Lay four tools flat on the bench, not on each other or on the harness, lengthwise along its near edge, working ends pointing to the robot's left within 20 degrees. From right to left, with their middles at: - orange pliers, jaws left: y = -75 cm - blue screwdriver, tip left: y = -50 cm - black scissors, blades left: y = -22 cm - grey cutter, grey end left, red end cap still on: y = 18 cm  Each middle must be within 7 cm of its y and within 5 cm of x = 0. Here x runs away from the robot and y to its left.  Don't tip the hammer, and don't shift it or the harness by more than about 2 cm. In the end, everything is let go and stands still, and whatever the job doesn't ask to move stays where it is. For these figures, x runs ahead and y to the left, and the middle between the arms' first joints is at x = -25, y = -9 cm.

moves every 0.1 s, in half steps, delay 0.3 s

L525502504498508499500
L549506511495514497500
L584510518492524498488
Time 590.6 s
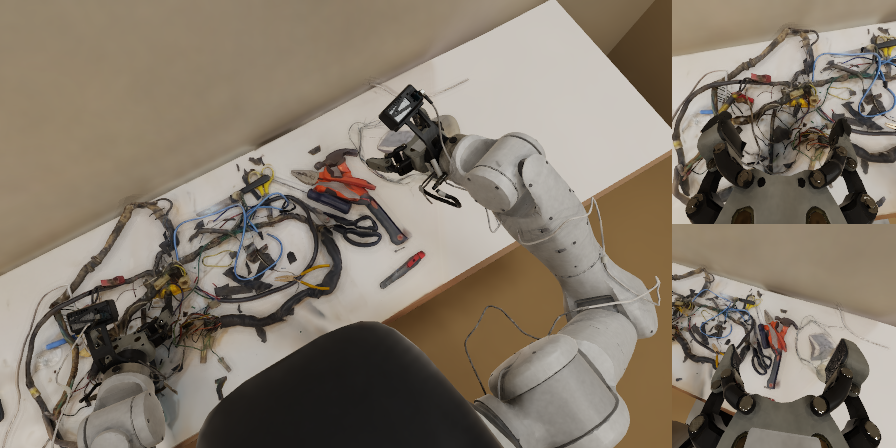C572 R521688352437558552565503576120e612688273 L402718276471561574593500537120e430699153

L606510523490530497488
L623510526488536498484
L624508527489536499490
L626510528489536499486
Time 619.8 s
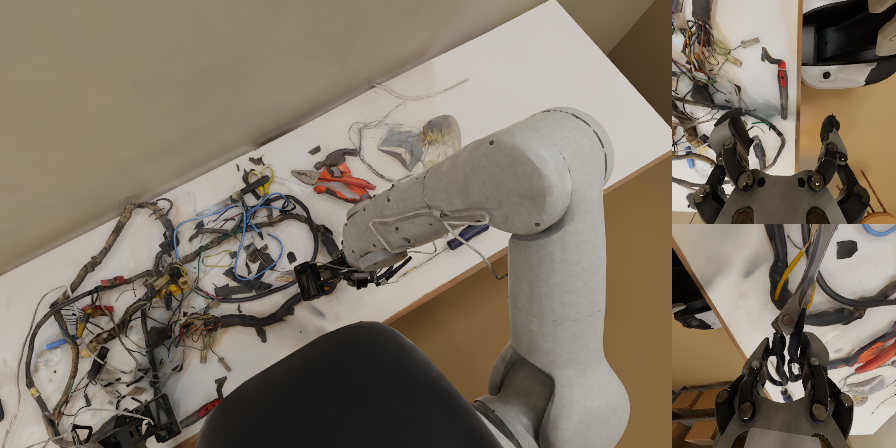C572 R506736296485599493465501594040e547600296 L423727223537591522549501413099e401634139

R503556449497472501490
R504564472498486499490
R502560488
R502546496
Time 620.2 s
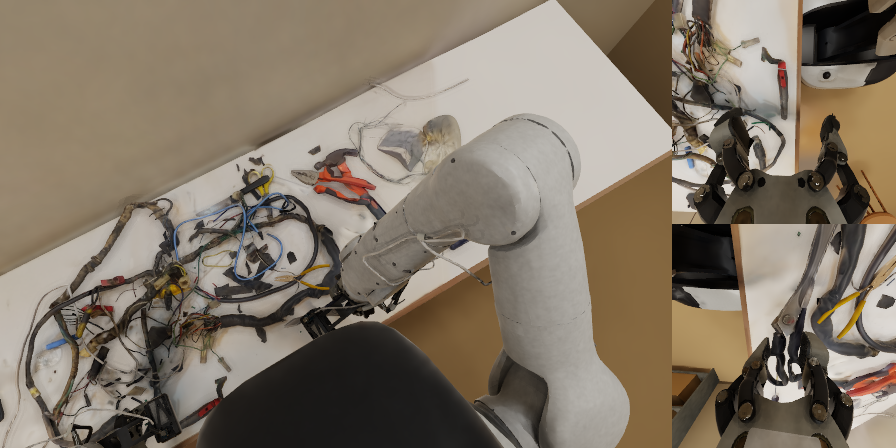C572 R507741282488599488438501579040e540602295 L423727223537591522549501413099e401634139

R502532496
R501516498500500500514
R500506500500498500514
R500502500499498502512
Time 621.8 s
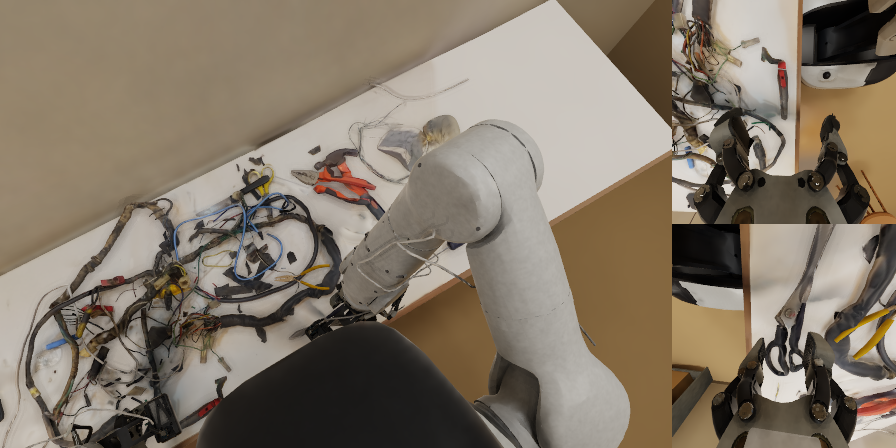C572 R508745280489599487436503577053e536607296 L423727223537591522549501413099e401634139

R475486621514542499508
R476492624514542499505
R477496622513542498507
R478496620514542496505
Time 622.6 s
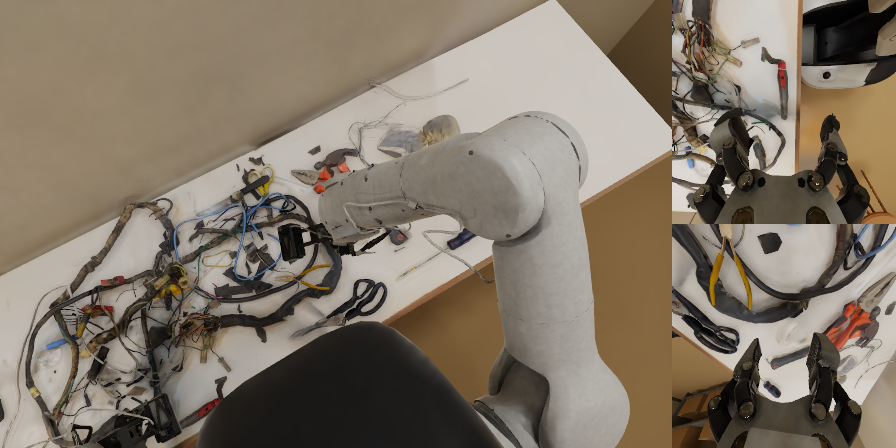C572 R499733321491599510483488598067e542603296 L423727223537591522549501413099e401634139

R478520607510534494505
R480534596507528495500
R489544562505516496500
R492546536502508496500
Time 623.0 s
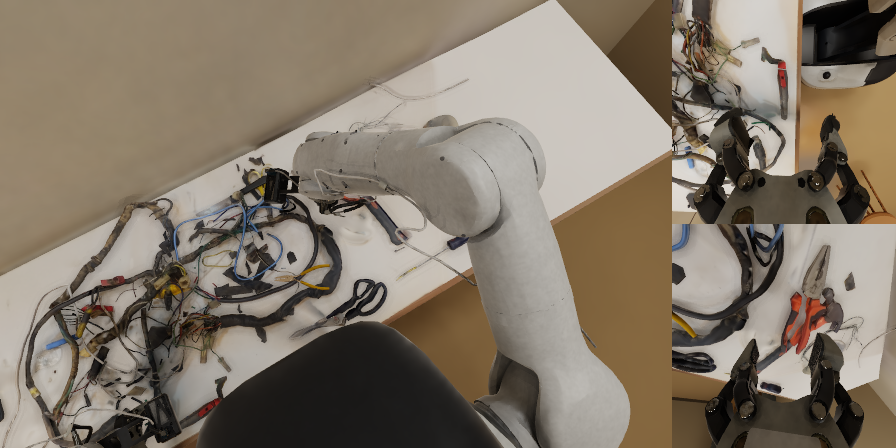C572 R495733345500598519512481597074e536612299 L423727223537591522549501413099e401634139

R497530510
R498510504
hold
hold
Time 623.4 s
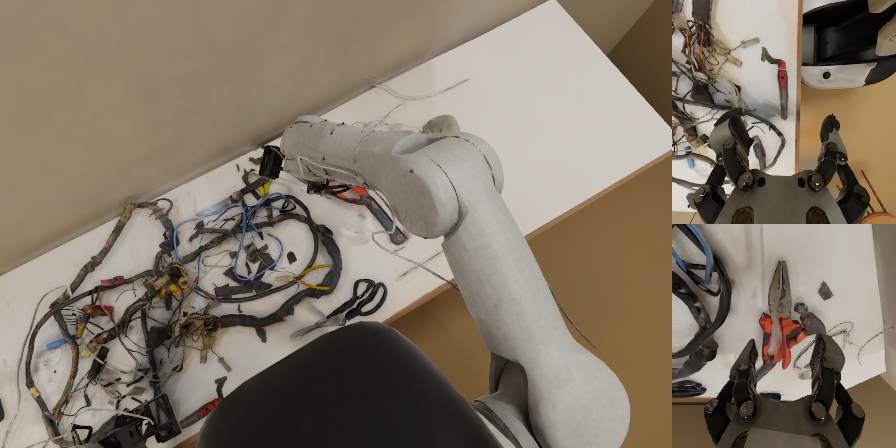C572 R493741356505597522522477595076e531624302 L423727223537591522549501413099e401634139

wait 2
R501520498
R502538501
R503546499
R502542501
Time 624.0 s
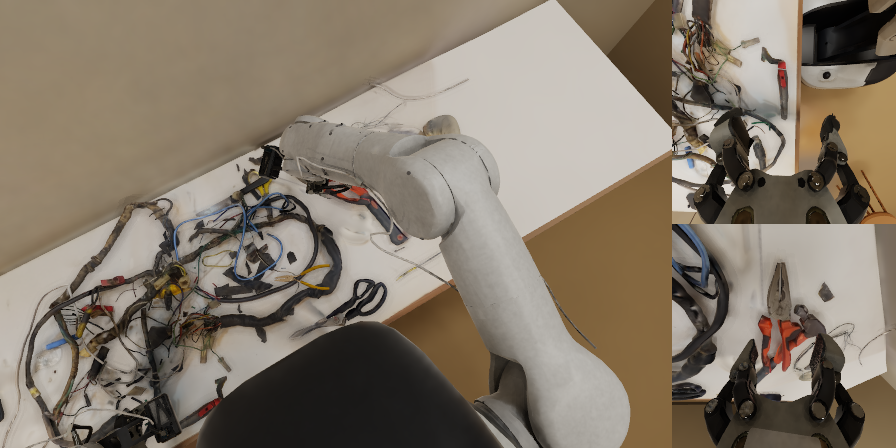C572 R493742357505597522522478595076e530626302 L423727223537591522549501413099e401634139

R500528500
R500516500
R499504502502500501460
R499500502502500501460
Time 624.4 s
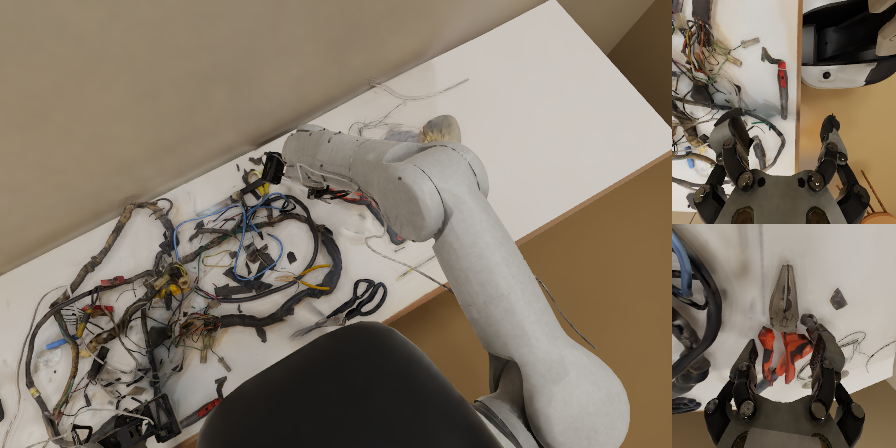C572 R493750356506598521522478595076e529632303 L423727223537591522549501413099e401634139

R502500496499500502460
R500500496499500502460
R501500498498500499460
hold
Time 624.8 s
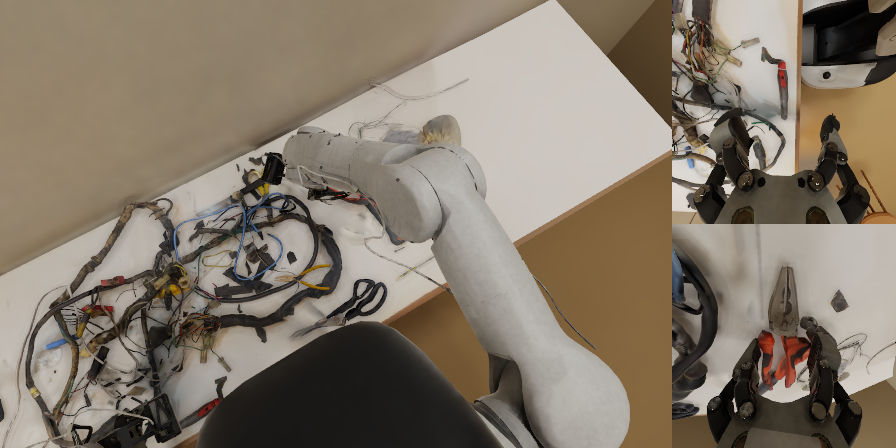C572 R493750357505597522522477595068e529633303 L423727223537591522549501413099e401634139

hold
R500482500
R500464500
R498442504
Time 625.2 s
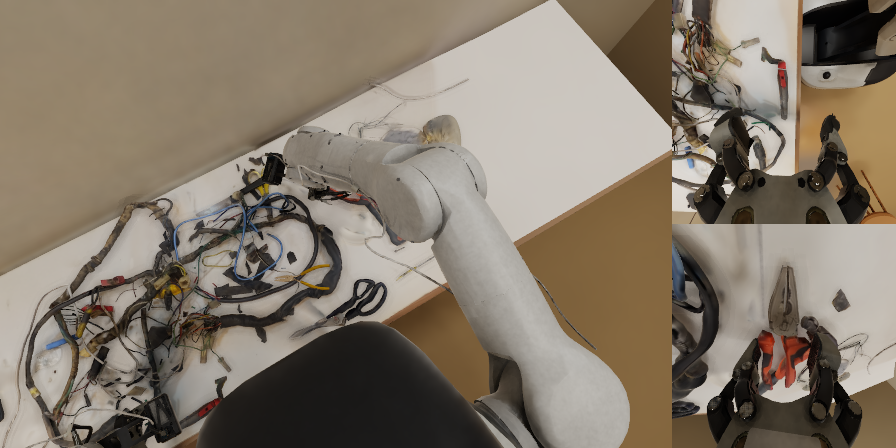C572 R493750357505597522522478595068e529632303 L423727223537591522549501413099e401634139

R494430506
R494438506
R494450506
R498472504
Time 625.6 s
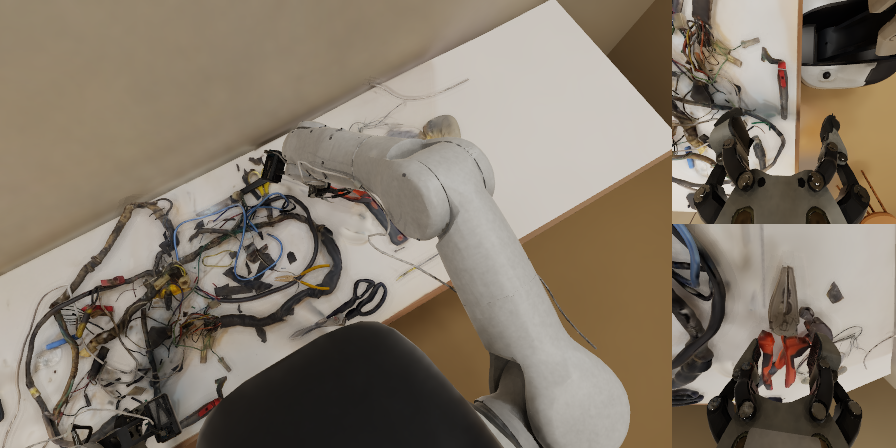C572 R494744356506598521522478595068e530628303 L423727223537591522549501413099e401634139

R498486504
R499494502
R498494504
R497494505
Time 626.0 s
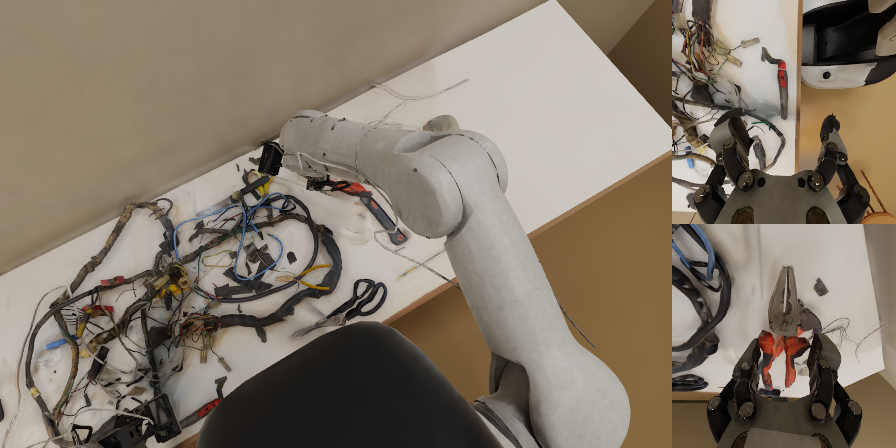C572 R494737356506597521522478595068e532622302 L423727223537591522549501413099e401634139

R498496504
R499496502
R499498502
hold
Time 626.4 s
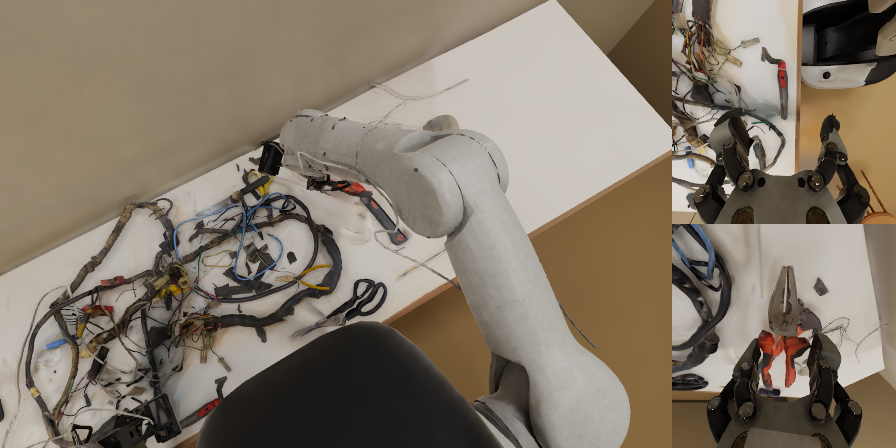C572 R494736356506598521522478595068e532622302 L423727223537591522549501413099e401634139

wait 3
R524502497499494502490
R548502496499490502490
R584498496499486502490
R600496495499482502490
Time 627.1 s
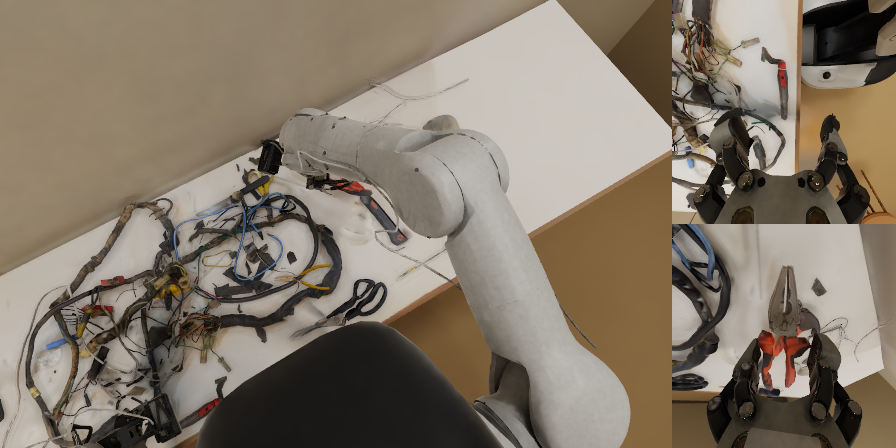C572 R494736357505598522521478595068e533621302 L423727223537591522549501413099e401634139

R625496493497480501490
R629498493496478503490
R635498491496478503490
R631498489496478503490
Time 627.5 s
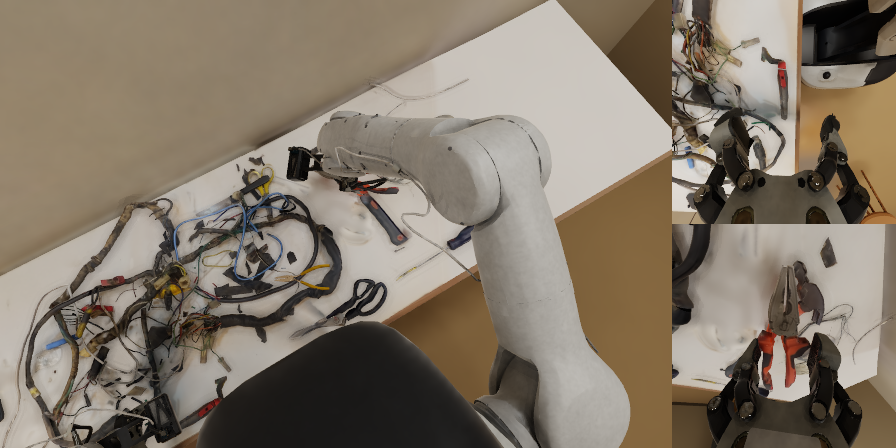C572 R509736356500598521510479597068e542614303 L423727223537591522549501413099e401634139

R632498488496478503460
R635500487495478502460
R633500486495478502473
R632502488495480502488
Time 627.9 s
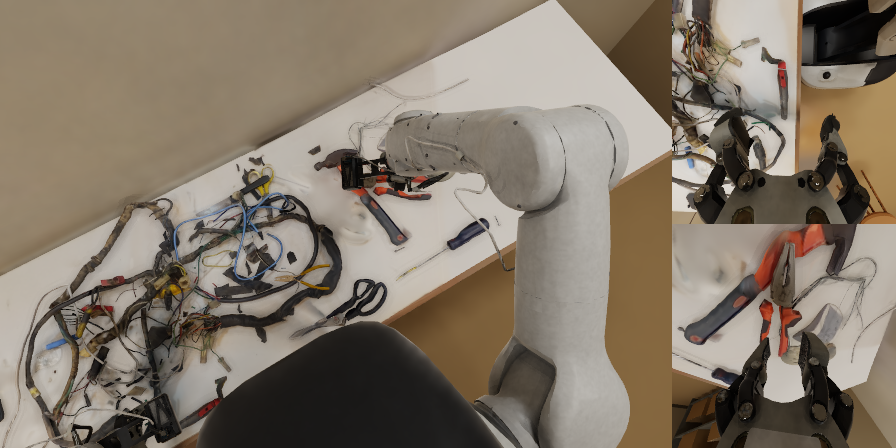C572 R532736355495598519494480598040e556608303 L423727223537591522549501413099e401634139

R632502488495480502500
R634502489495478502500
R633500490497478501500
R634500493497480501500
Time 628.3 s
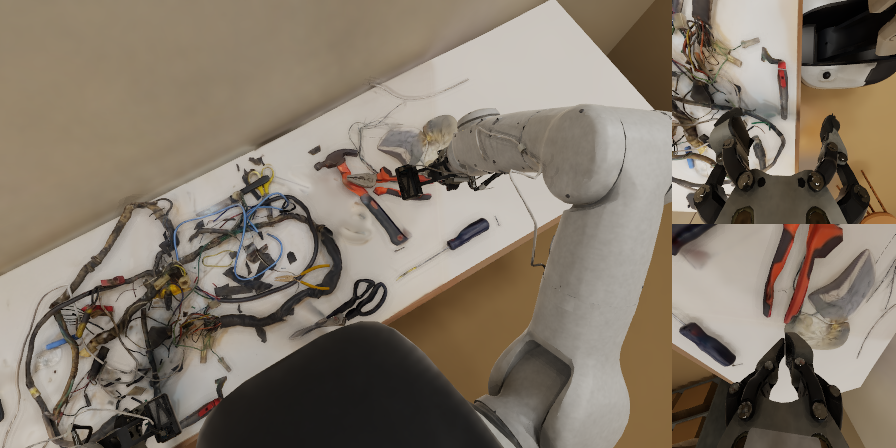C572 R560736353490598514474484595000e572605302 L423727223537591522549501413099e401634139

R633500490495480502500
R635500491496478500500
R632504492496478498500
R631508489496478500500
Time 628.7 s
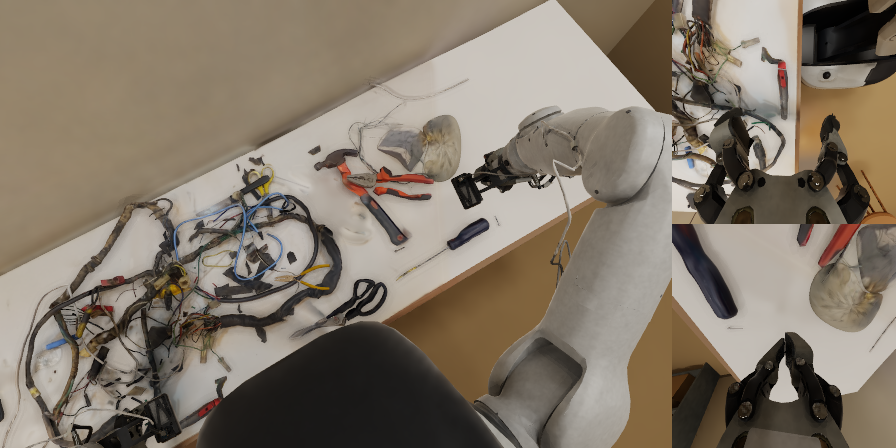C572 R586736351486599509458486590000e583607301 L423727223537591522549501413099e401634139

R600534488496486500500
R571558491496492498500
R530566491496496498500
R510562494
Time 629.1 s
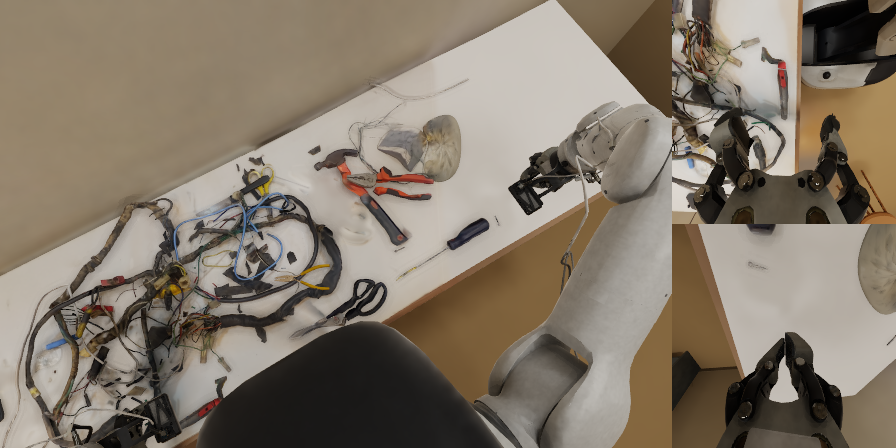C572 R610737350484599505444487582000e592614301 L423727223537591522549501413099e401634139

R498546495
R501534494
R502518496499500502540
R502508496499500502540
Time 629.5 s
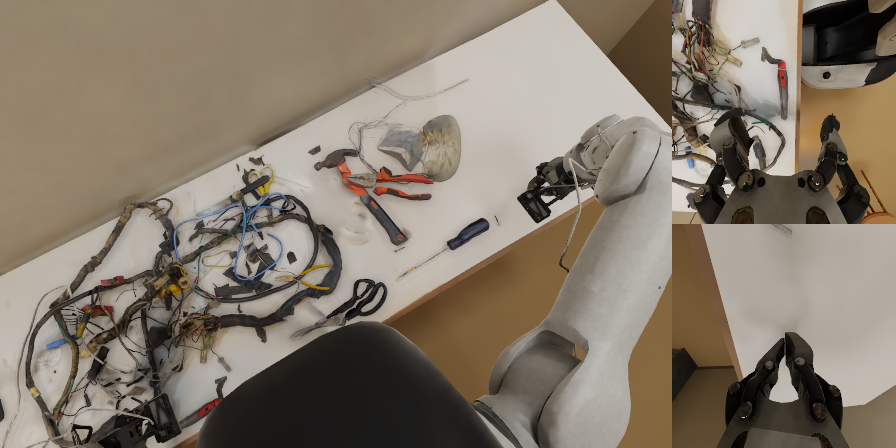C572 R616748350485599503442489580000e596624303 L423727223537591522549501413099e401634139

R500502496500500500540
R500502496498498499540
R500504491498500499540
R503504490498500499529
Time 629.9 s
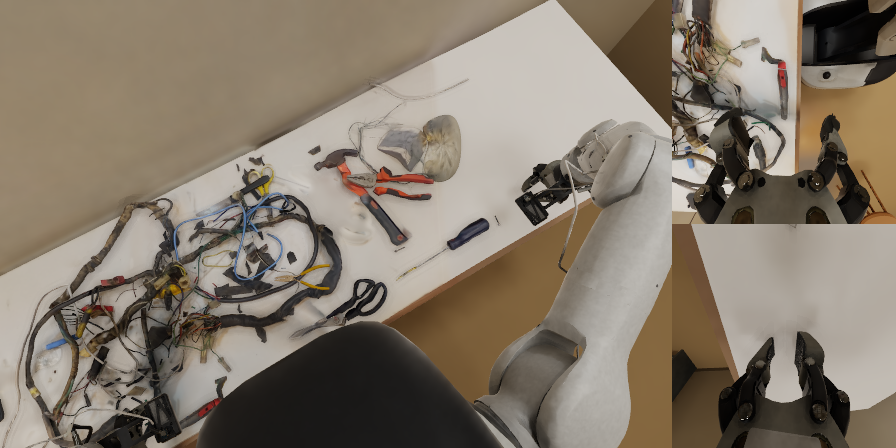C572 R616751350484599504442488580034e596627304 L423727223537591522549501413099e401634139

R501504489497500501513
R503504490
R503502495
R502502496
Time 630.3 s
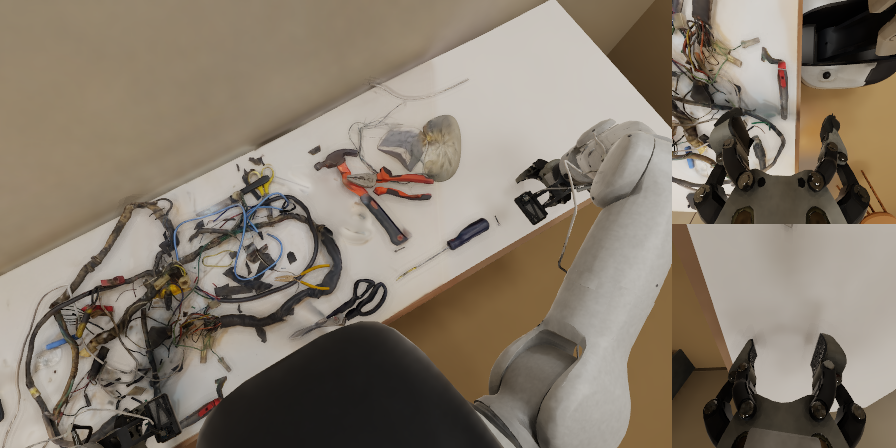C572 R616751350484599504441488580081e596627304 L423727223537591522549501413099e401634139

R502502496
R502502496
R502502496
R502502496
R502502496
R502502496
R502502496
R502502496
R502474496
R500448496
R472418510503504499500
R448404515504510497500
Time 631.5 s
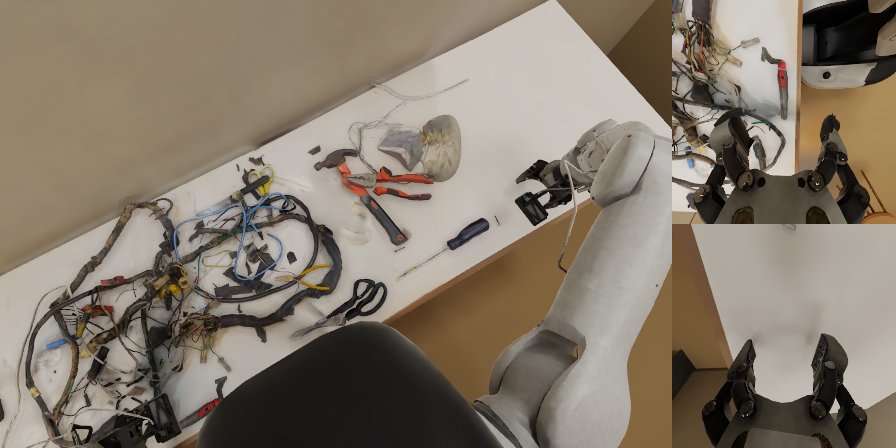C572 R616751349484599503441489580082e596626304 L423727223537591522549501413099e401634139

R414428517504516497500
R390460518505522498500
R372482513504522500500
R372488514503522499500
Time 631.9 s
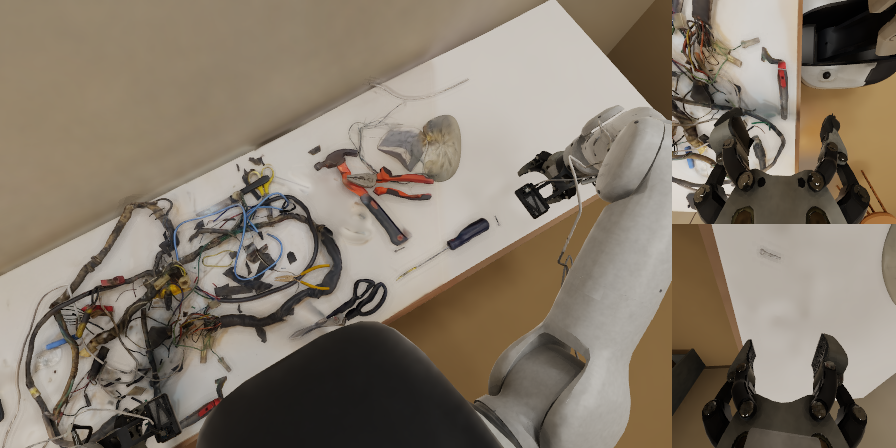C572 R611737349486599503447490584083e590614302 L423727223537591522549501413099e401634139

R372490513503522499500
R372490513504522497500
R373492511502522496500
R373492511502520496500
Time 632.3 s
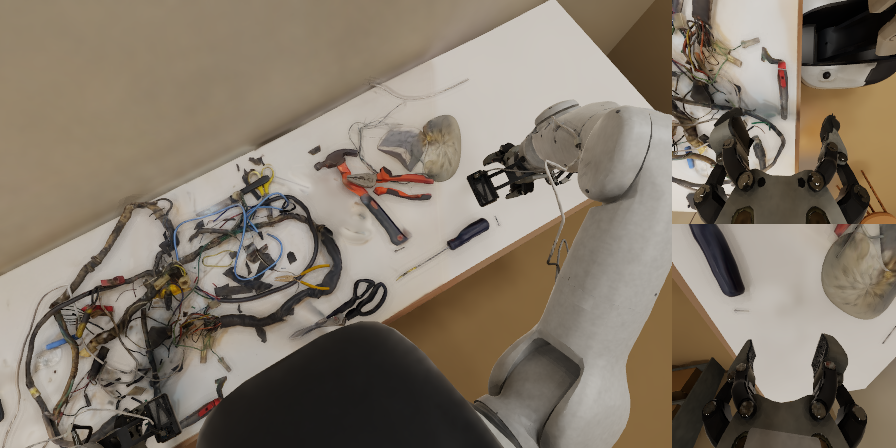C572 R588734351490599508463489592083e579606301 L423727223537591522549501413099e401634139

R373494511502520496500
R372494510501522498500
R373496511501522498500
R374498514504520497500
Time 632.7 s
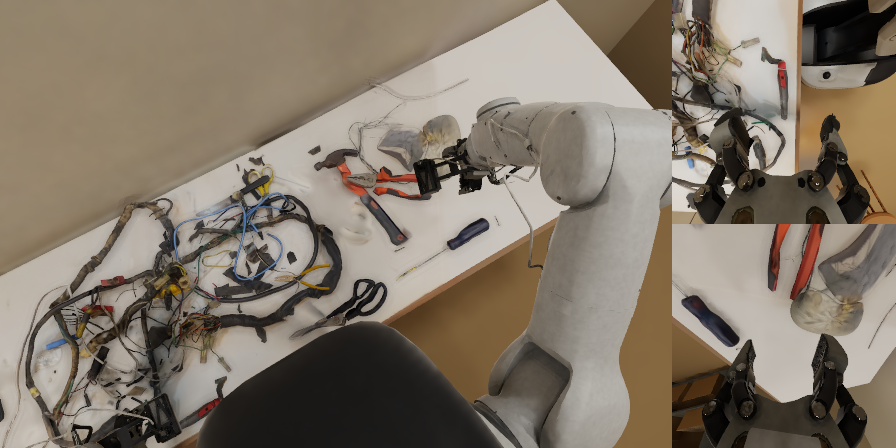C572 R564733353494599510480489597083e567603301 L423727223537591522549501413099e401634139

R384514512502516496500
R394530511502514496500
R427538508501508498500
R454540505
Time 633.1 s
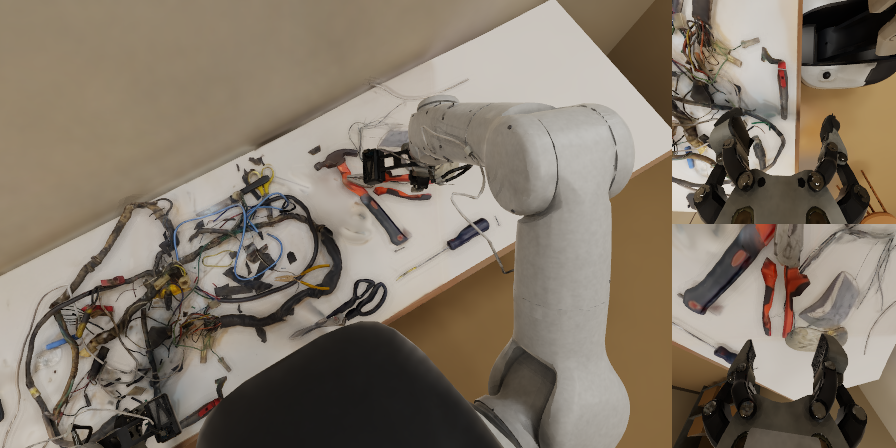C572 R541733354499599511498489599083e553605301 L423727223537591522549501413099e401634139

R481524506
R489506503
R492496507
R493496505
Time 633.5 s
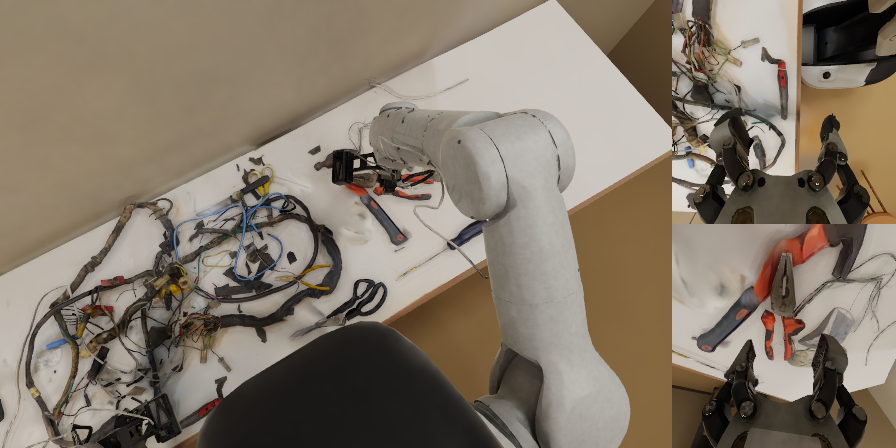C572 R529740355501599511503489599083e545612303 L423727223537591522549501413099e401634139

R493496505
R493496505
R494496503
R496498503
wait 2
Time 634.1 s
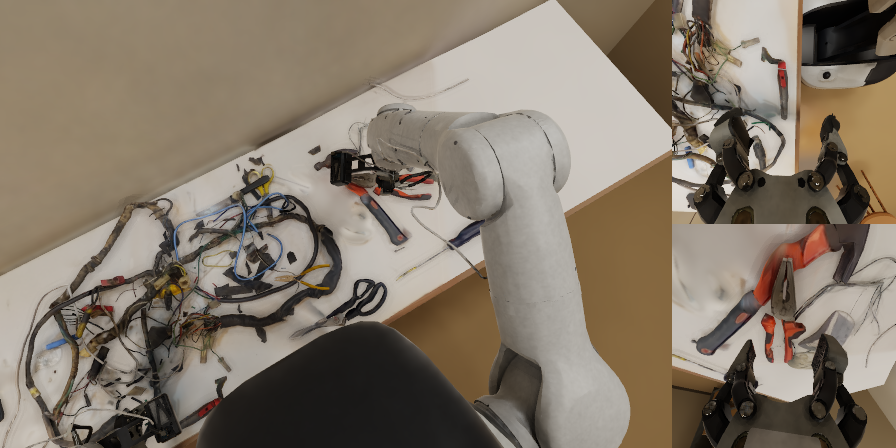C572 R528740355501599511502489599083e545613304 L423727223537591522549501413099e401634139

hold
R497510505501498510494
R497522510500496516494
R506536501500500509495
R508544498
R505540496
R505536496
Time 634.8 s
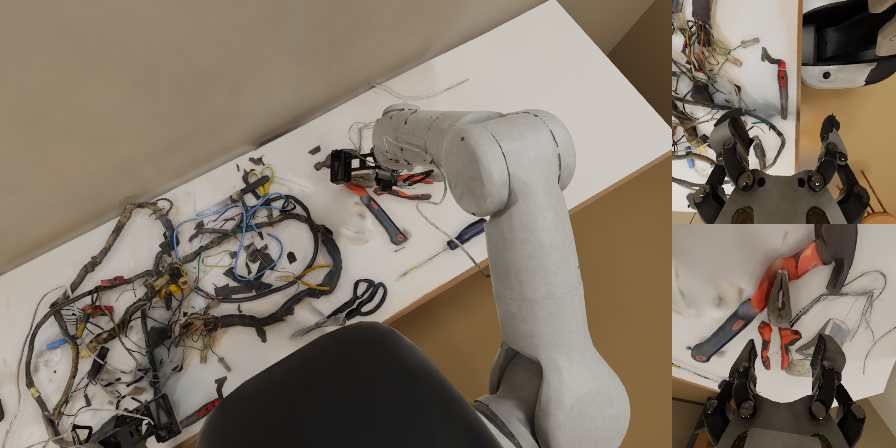C572 R526743357493599513501487599077e546615305 L423727223537591522549501413099e401634139

R504524497
R504518497
R503508499497500501460
R504502497498500499460
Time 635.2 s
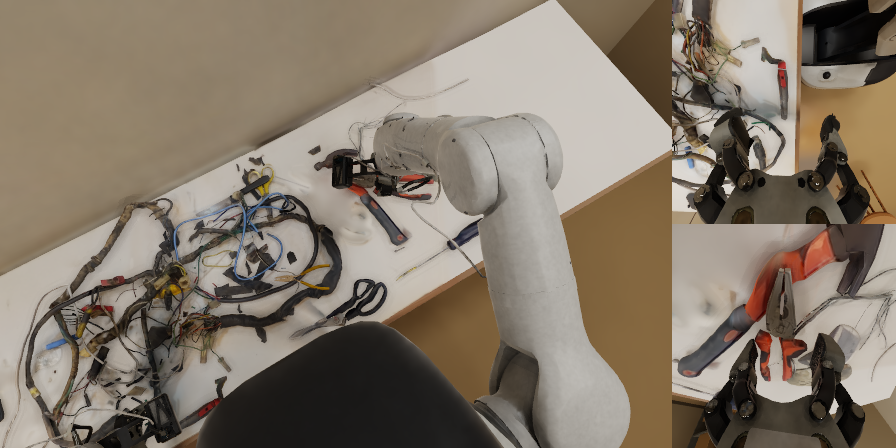C572 R527749357493599513502487599077e546619307 L423727223537591522549501413099e401634139

R503500499500500500460
R503502499500500500460
R503500499500500500460
hold
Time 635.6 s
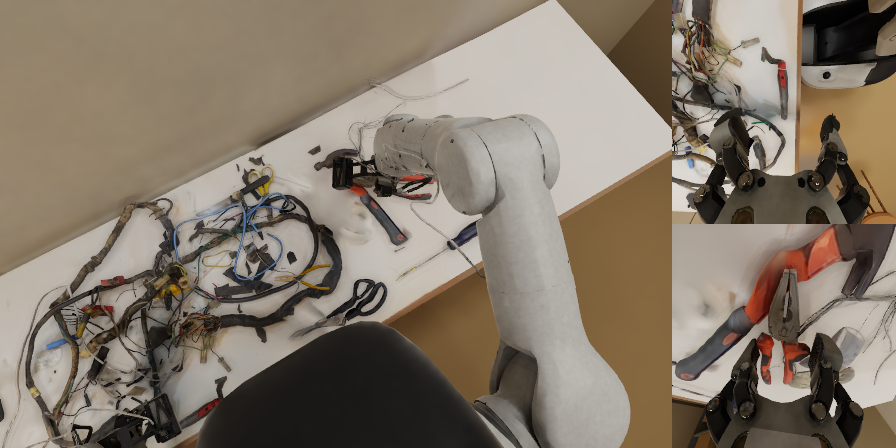C572 R527750356493599512502488599072e546621307 L423727223537591522549501413099e401634139

hold
R501496498
R501492498
R502488501
R503480504
R503474504
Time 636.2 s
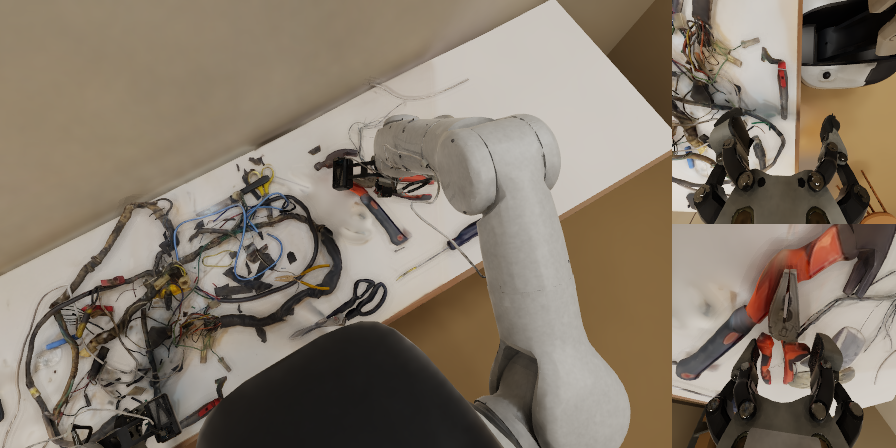C572 R527750356493599512502488599072e546620307 L423727223537591522549501413099e401634139

R503462504
R501454503
R501450503
R501452503
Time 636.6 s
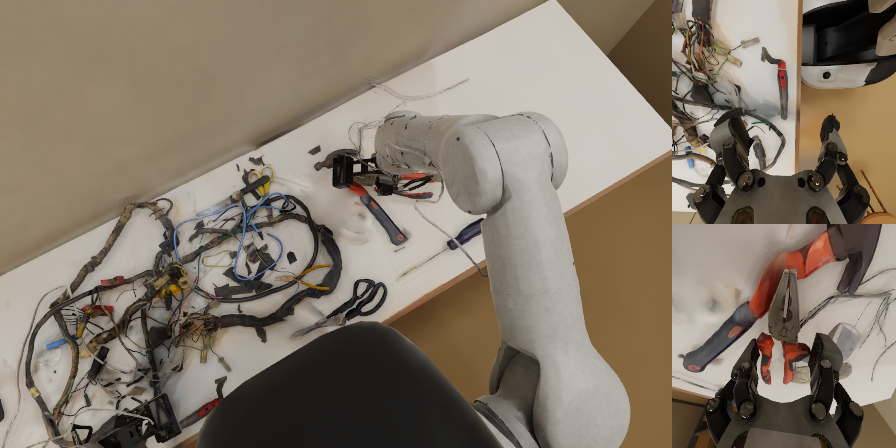C572 R527746356493599512502488599072e547617306 L423727223537591522549501413099e401634139

R503464504
R500472504
R501486503
R501494503
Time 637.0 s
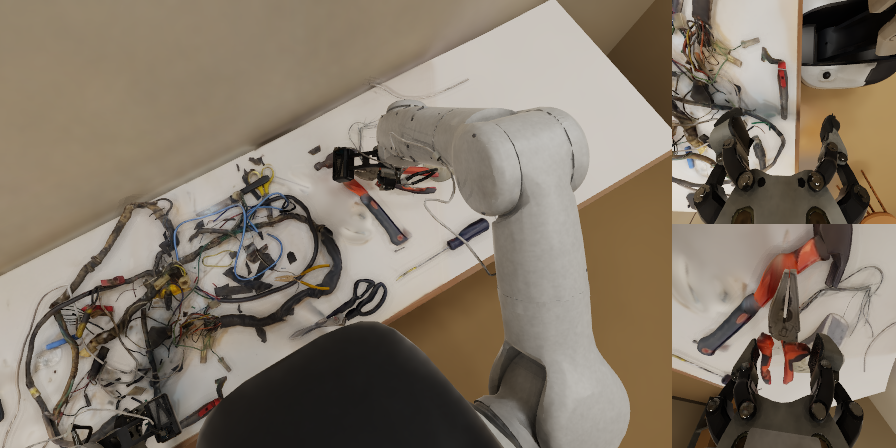C572 R527738356493599512502488599072e548611304 L423727223537591522549501413099e401634139

hold
hold
hold
hold
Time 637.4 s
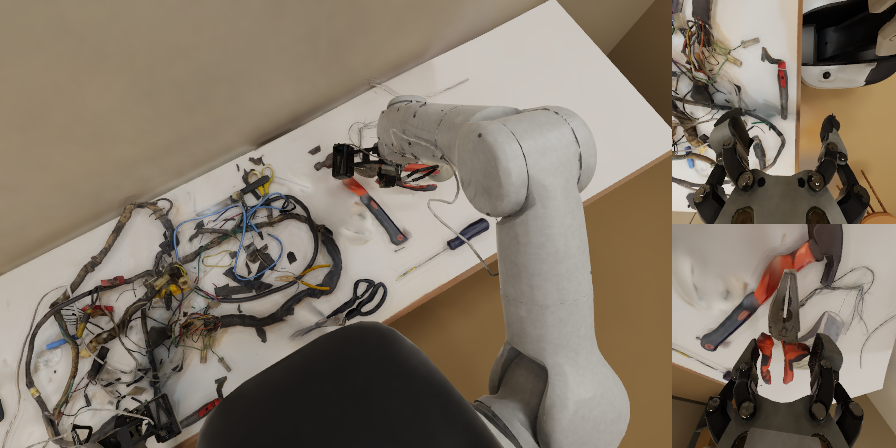C572 R527735356493599512502488599072e549609303 L423727223537591522549501413099e401634139

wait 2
R522500498498496499490
R546500495498490499490
R575502493496486498490
R587502490496484498490
R601502491496482498490
R604502488496482498490
R609502489495482497490
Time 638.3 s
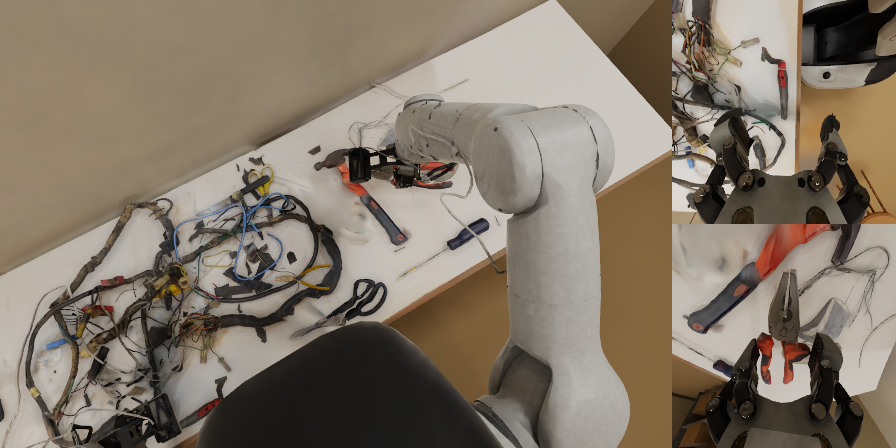C572 R535735356493599510494489599072e552608303 L423727223537591522549501413099e401634139

R607502488495480497490
R608502490496480498490
R606502489496482498490
R608504490496482498490
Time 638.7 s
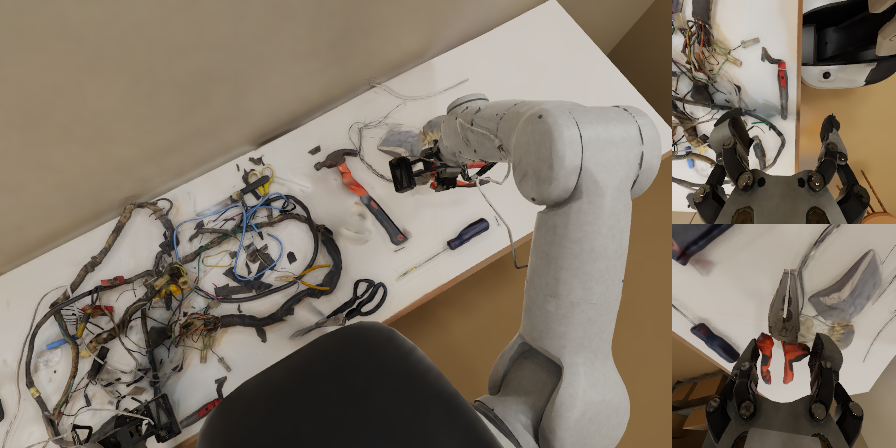C572 R558736353494600506477493597072e564606303 L423727223537591522549501413099e401634139

R606502494496480498490
R609502493497480496490
R607502492497480496490
R608502490497482496490
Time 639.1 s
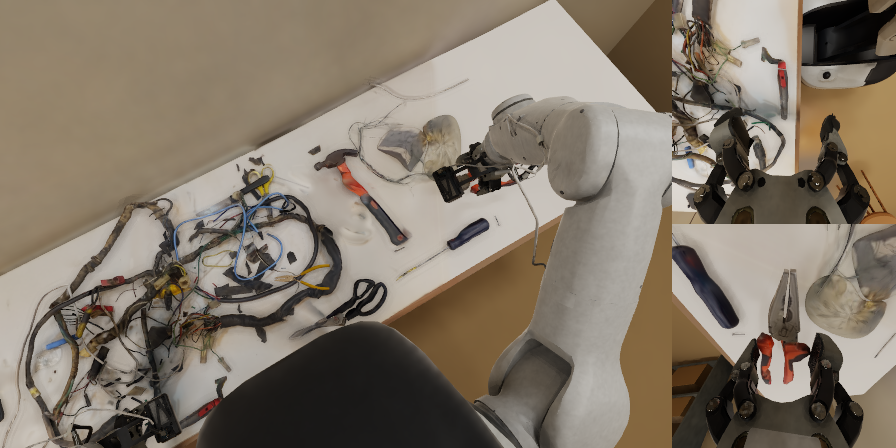C572 R579736351495600503462496592072e574607303 L423727223537591522549501413099e401634139

R609502491498482495490
R602514489498482495490
R593528489497484496490
R560548490496490498490
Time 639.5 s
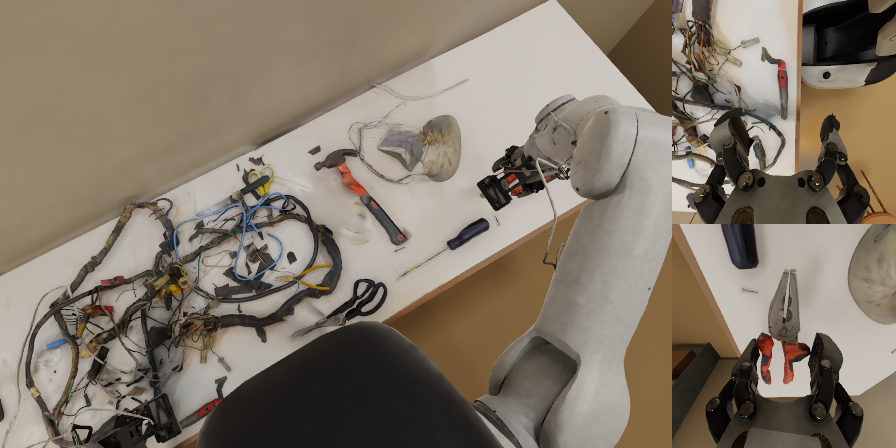C572 R601736350497600500448498585072e581610303 L423727223537591522549501413099e401634139

R532562495
R508562498
R504556497
R499542497
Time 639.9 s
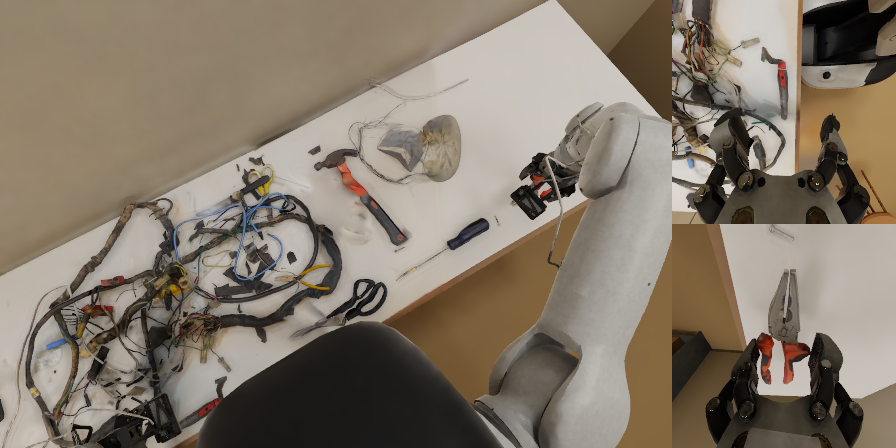C572 R616742349500600499440500580072e586617305 L423727223537591522549501413099e401634139

R500530496
R501516498
R501508498
R501504498
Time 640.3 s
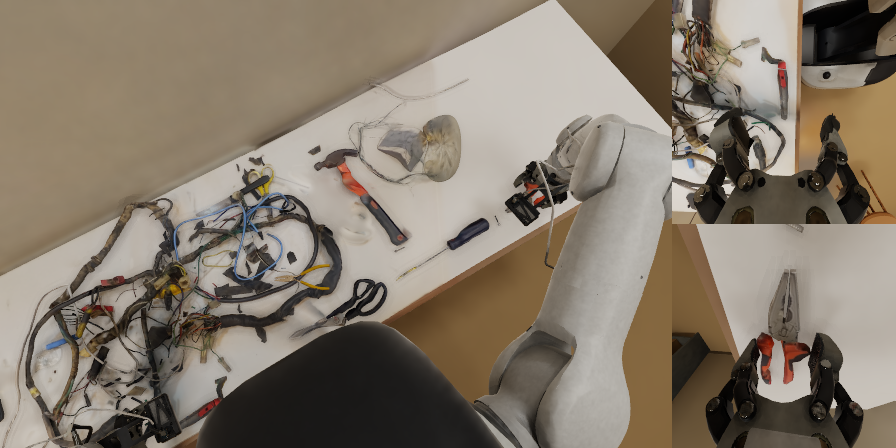C572 R616752348500600499440501580072e588625307 L423727223537591522549501413099e401634139

R501504498
R501504498
R501504498
R500504496
R500504496
R501504498
R501504498
R500504496
R500504496
R500504496
R500504496500500500516
R500504496500500500516
R500502496498500499514
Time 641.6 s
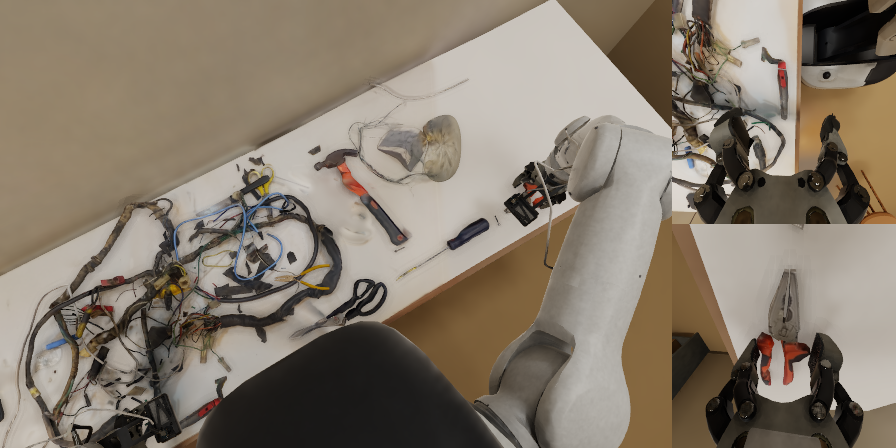C572 R616752349500600499440501580072e588626307 L423727223537591522549501413099e401634139

R500500496
R499478497
R500458500
R501432503502500501508
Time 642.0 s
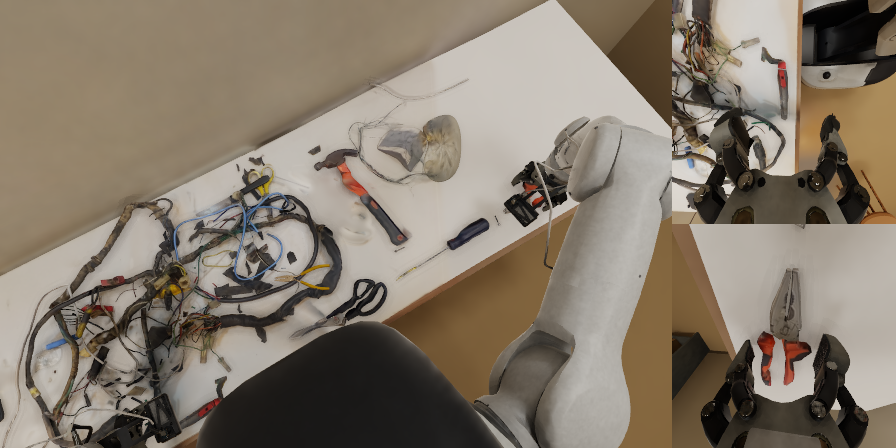C572 R616753348500600499440501580086e588625307 L423727223537591522549501413099e401634139

R499418502500500500508
R500420504501500498508
R500426504
R501446498
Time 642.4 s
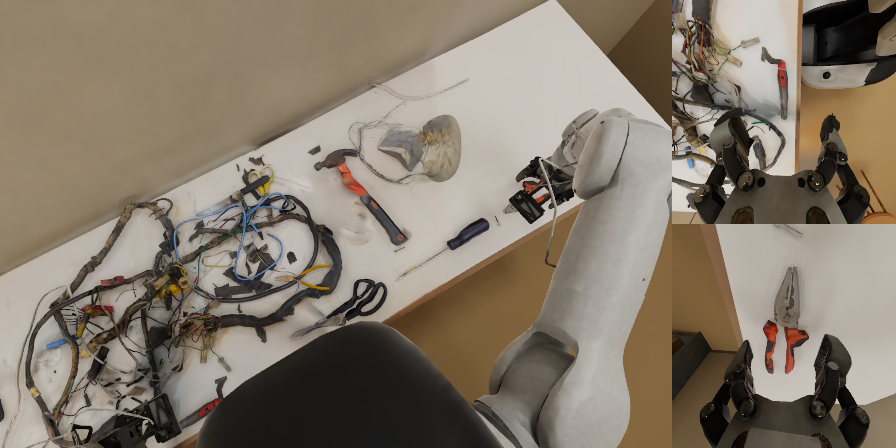C572 R616744348500600498440501580091e586619306 L423727223537591522549501413099e401634139

R502460501
R501480498
R500492500
hold
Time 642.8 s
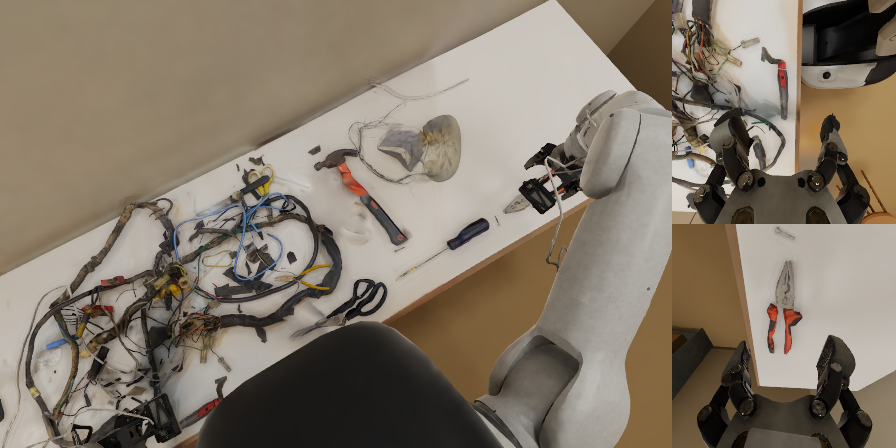C572 R616731348500600499440501580097e583610303 L423727223537591522549501413099e401634139

hold
hold
hold
hold
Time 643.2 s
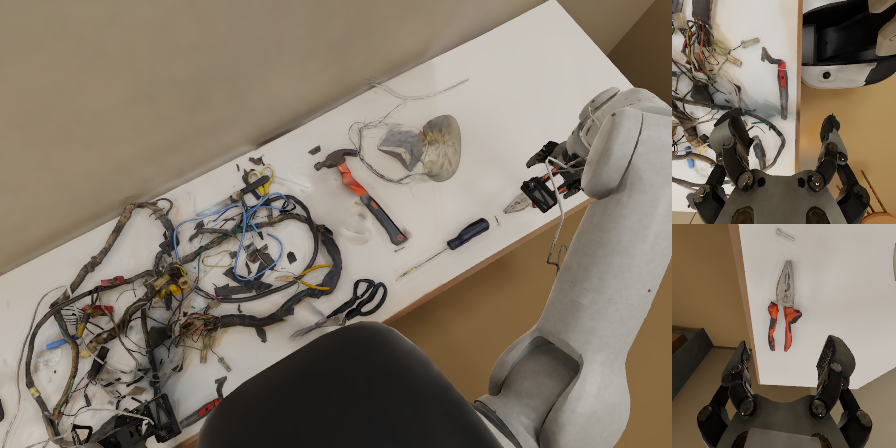C572 R616730348500600499440501580097e583609302 L423727223537591522549501413099e401634139

hold
hold
hold
hold
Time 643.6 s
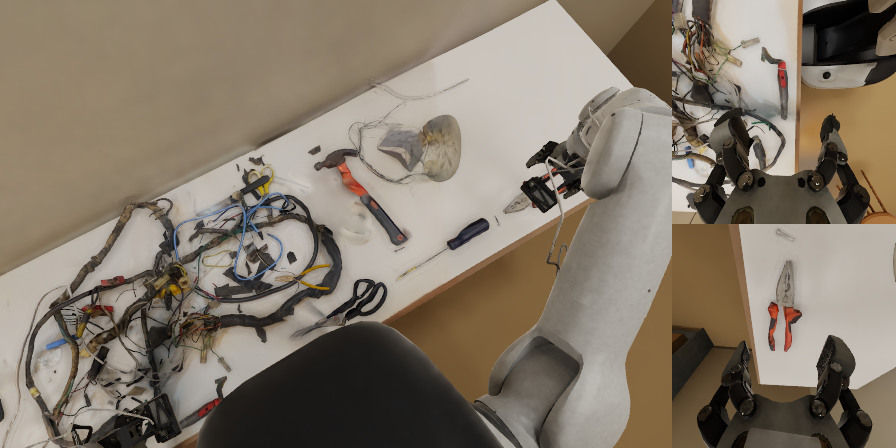C572 R616729348500600499440501580097e583609302 L423727223537591522549501413099e401634139

hold
hold
hold
hold
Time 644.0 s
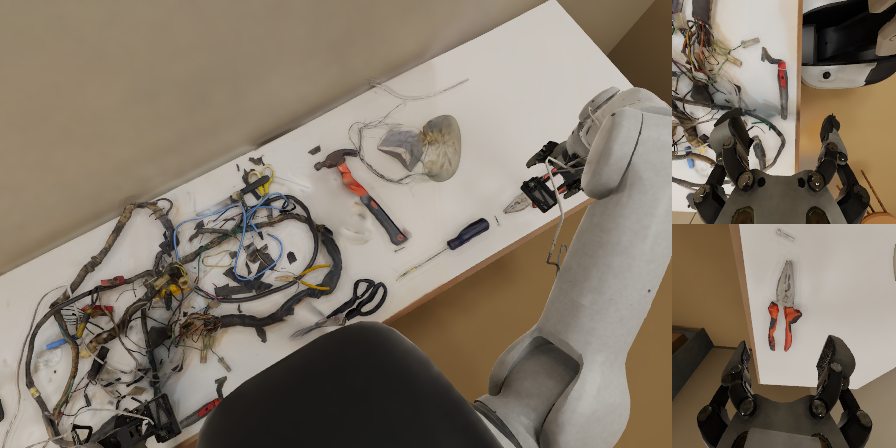C572 R616729348500600499440501580097e583609302 L423727223537591522549501413099e401634139

done
